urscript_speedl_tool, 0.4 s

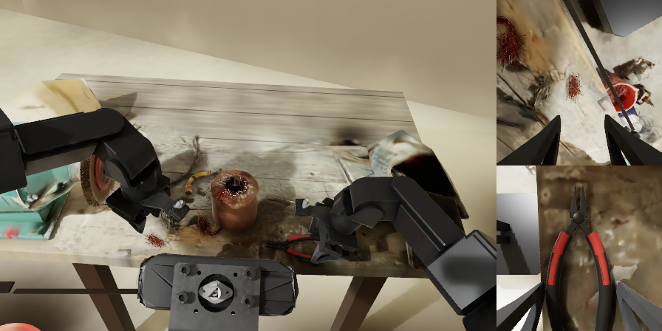R 163 712 468, -42 91 2, 5 1 100, 71. L -176 635 465, 1 100 -1, -52 0 -85, 42. Camera 729, 2 72 70, 100 -3 0

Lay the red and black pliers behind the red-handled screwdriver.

speedl(in_tool([-0.001, 0.001, -0.001, 0.00, 0.01, 0.01]), a=5) # right
rq_move(143) # right
speedl(in_tool([0.000, 0.000, 0.000, 0.00, 0.00, 0.00]), a=5) # left
rq_move(144) # left
